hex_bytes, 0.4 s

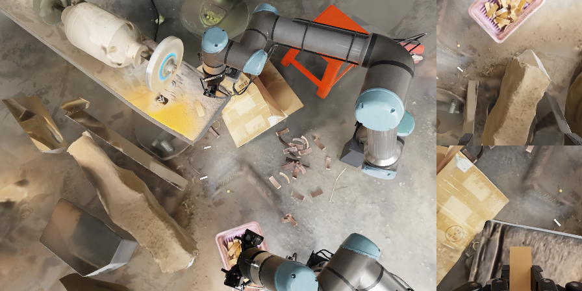R -12 1225 572, -1 100 -8, -39 -8 -92, 23. L 38 1038 1, -40 90 18, -40 0 -91, 87. Camera 1716, 0 96 29, 100 0 0

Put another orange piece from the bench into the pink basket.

80480D767800800800FEB800800800800800800006
